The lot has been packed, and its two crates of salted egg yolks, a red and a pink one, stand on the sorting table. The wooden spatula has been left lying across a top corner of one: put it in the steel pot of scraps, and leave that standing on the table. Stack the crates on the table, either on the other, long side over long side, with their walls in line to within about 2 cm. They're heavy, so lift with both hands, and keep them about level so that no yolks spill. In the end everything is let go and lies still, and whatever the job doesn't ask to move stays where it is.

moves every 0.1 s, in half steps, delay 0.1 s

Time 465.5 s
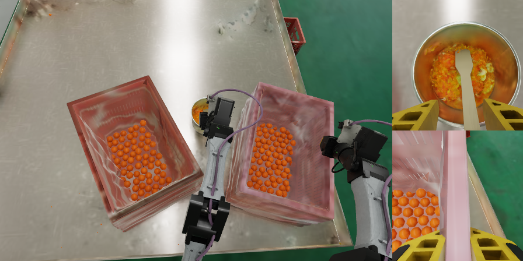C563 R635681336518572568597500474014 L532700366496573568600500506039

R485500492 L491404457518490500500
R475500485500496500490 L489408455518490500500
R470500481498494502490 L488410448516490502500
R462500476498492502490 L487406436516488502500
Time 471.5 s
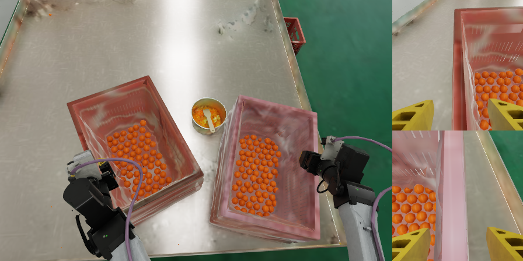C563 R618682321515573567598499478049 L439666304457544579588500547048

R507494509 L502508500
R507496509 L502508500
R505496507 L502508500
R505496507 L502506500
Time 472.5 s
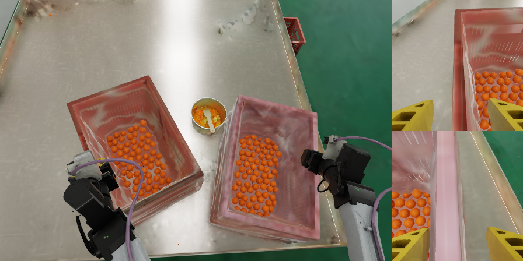C563 R619681322517571568597500475049 L439666303457544579588500548048

R502500504 L502504502
R502502504 L502504502
R502502504 L502504502
L502504502
L502504502
L502504502
L502504502
L502504500
L500504500
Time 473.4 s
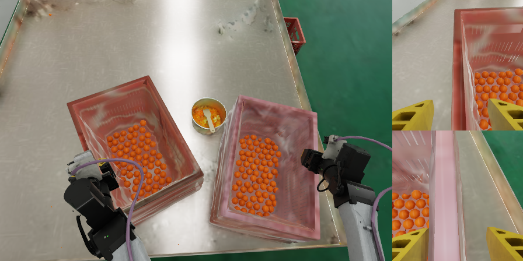C563 R619681322517572568597500475049 L439667303457544579588500548048

R500496502 L500504500
R500494500
R500478502502496498500
R498460502504494498500
R492426503508488497500
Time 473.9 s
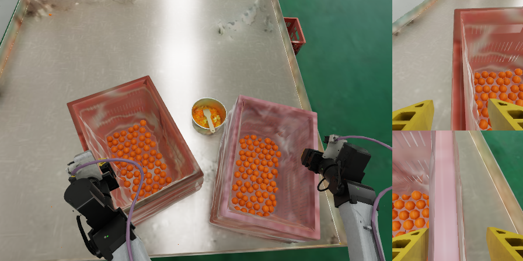C563 R620679323518570569597500475049 L439667303457544579588500548048

R484406502510482497500
R452424501508476499500
R424450498506474501500
R406480494502474502500
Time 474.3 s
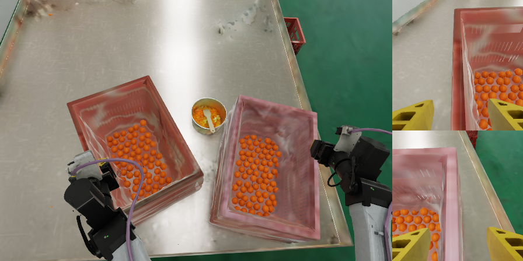C563 R618665326516563576598500480049 L439667303457545579588500548048

R392488492500472502500
R394488492504476502500
R396490492506480503500
R423496489504486502500
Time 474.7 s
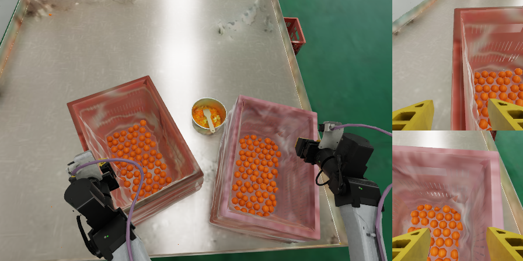C563 R601663327504563578600500494049 L439667303457545579588500548048

R428498492504488500500
R428498496506490501500
R414498498508488501500
R426498496506490501500
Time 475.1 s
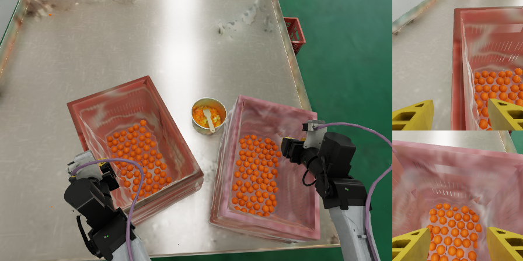C563 R588664328498561579600501502049 L439667303457545579588500548048

R432496496506490501500
R432496498508490501500
R415498501508488501500
R430502500506490501500
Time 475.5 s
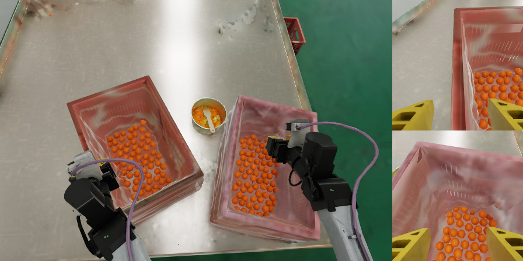C563 R576662329492558581600501509049 L439667303457545579588500548048

R431506502504490500500
R429512506502490498500
R415512509504488498500
R427508506504490500500
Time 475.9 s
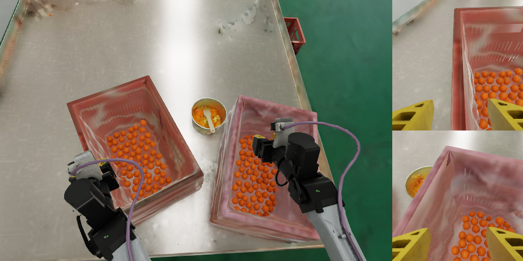C563 R564663329487557581599500516049 L439667303457545579588500548048

R431498508506490501500
R428490510508490501500
R412490512510488501500
R429490508508490501500
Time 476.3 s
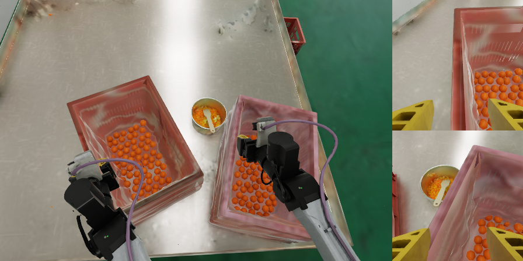C563 R552664331482556581597500522049 L439667303457545579588500548048

R431492506508490503500
R429492508508490503500
R414490511510488503500
R400494509510486503500
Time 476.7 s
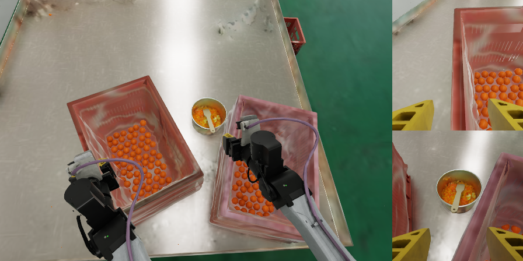C563 R541664332476554581596500528049 L439667303457545579588500548048

R402498509510486503500
R410496510510488503500
R410496510510488503500
R408496510510488503500
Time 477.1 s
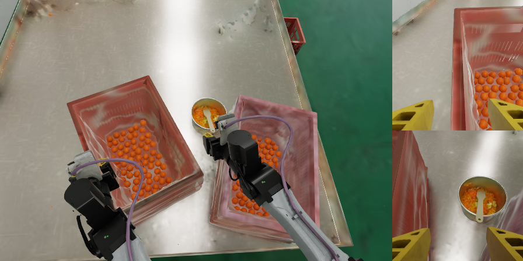C563 R526666333469551580593500536049 L439667303457545579588500548048

R413496508510488503500
R419498507508488503500
R431498506508490503500
R441496506506492503500
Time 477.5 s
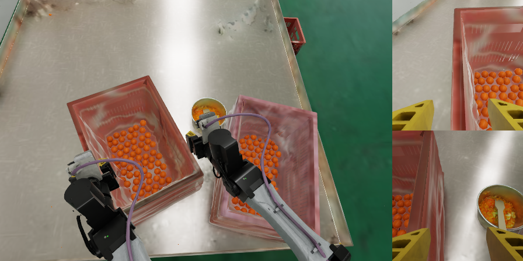C563 R514667335464549579591500542049 L439667303457545579588500548048

R447496504506492503500
R456496501506494503500
R468496498504494500500
R472498497504496500500
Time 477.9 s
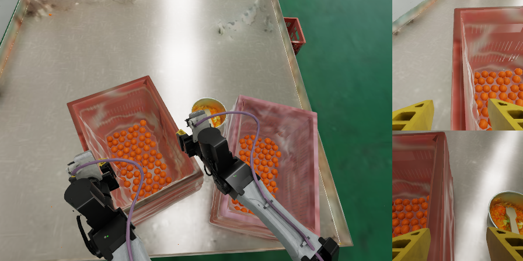C563 R508667336461547579590500544049 L439667303457545579588500548048

R472496499
R470500499504494500500
R470502499504494500500
R470502497502494500500
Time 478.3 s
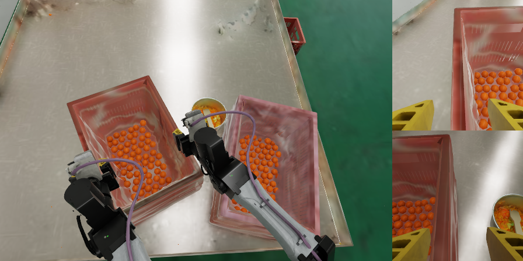C563 R505667337460546579589500545049 L439667303457545579588500548048

R470500497502494500500
R474498495502494500500
R481500494
R485500494
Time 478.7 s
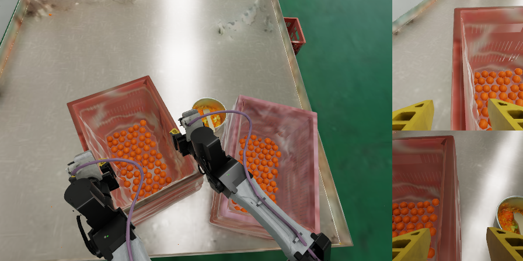C563 R503667337459546579589500546049 L439667303457545579588500548048

R485500494
R485500494
R487502494
R487504492
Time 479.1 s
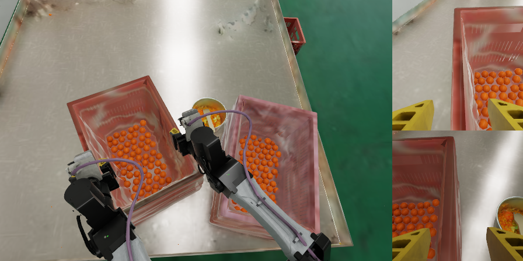C563 R503667337459545579589500546049 L439667303457545579588500548048

R487502492
R489502495
R491502495
R491502495
R491502495
R491502495
R491502495
R491502495
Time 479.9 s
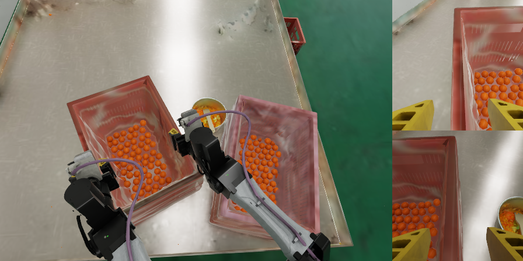C563 R502667336459546579589500546049 L439667303457545579588500548048

R494502497
hold
hold
hold
